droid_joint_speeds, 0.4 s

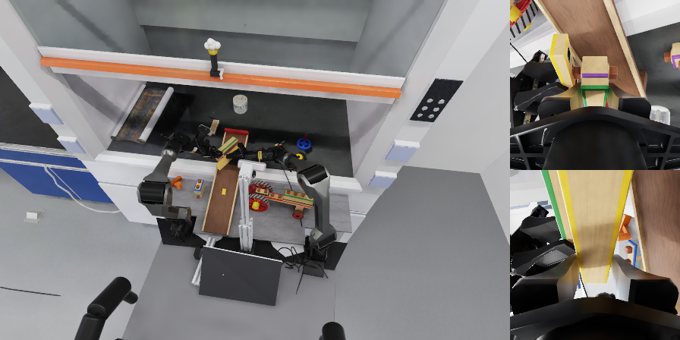R joints 38 113 -73 -86 -55 -24, 270 134 119, -8 96 -28, -8 -29 -95, 31. L joints 6 70 -51 -44 57 51, 284 196 136, 44 -54 -72, 53 80 -28, 31. Camera -461 -101 1108, 57 10 -82, 17 -98 1

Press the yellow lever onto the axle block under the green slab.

[0.01, 0.03, -0.03, 0.00, 0.01, 0.00, 0.82, 0.01, 0.01, 0.00, 0.00, 0.00, 0.00, 0.82]
